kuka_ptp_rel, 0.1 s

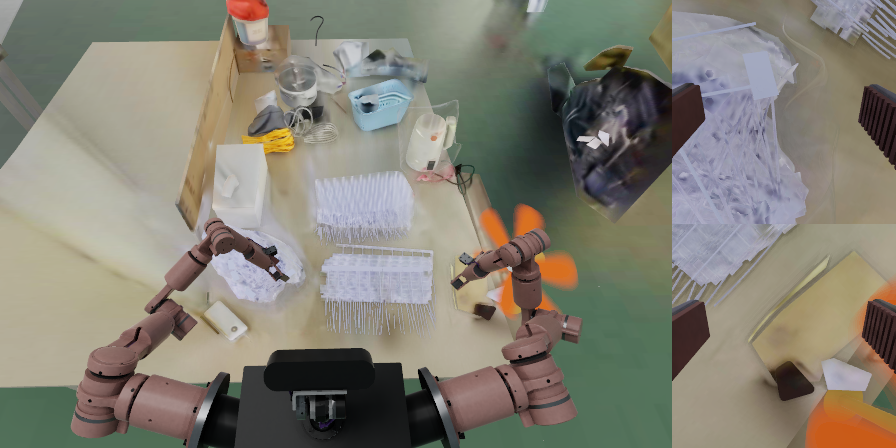R joints -72 53 121 -129 56 135 -16, 400 -441 196, 34 0 -94, 63 -75 22, 81. L joints -127 -86 118 -92 -46 91 5, 461 149 121, 3 -47 -88, -86 -46 21, 81. Camera -138 -23 1267, 57 -1 -82, -2 -100 0

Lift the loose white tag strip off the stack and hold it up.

L: PTP_REL {A1 -1.33, A2 -1.08, A3 2.00, A4 4.23, A5 -1.11, A6 -4.26, A7 4.87}
